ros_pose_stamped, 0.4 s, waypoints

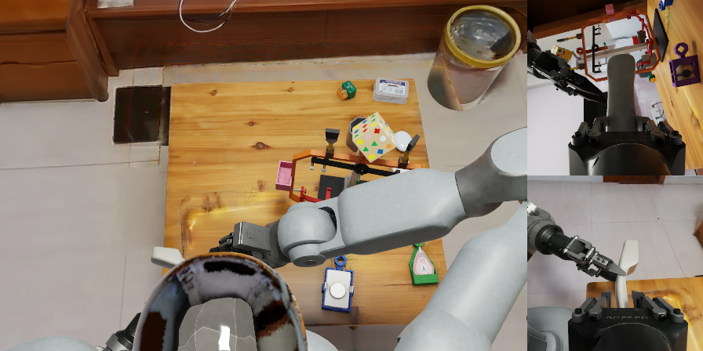R 274 82 213, 8 63 -78, 100 -5 5, 31. L 279 126 180, 82 -57 8, 17 12 -98, 46. Camera -64 -32 1318, 44 0 -90, 0 -100 0
right_pose: {position: {x: 0.2739, y: 0.0816, z: 0.2126}, orientation: {x: -0.677, y: -0.655, z: -0.260, w: 0.211}}
right_gripper: {position: 0.0310}
left_pose: {position: {x: 0.2787, y: 0.1255, z: 0.1801}, orientation: {x: -0.254, y: 0.631, z: -0.613, w: 0.402}}
left_gripper: {position: 0.0464}

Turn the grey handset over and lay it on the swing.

right_pose: {position: {x: 0.2736, y: 0.0900, z: 0.2013}, orientation: {x: -0.678, y: -0.655, z: -0.260, w: 0.212}}
right_gripper: {position: 0.0322}
left_pose: {position: {x: 0.2790, y: 0.1254, z: 0.1802}, orientation: {x: -0.254, y: 0.631, z: -0.613, w: 0.402}}
left_gripper: {position: 0.0018}
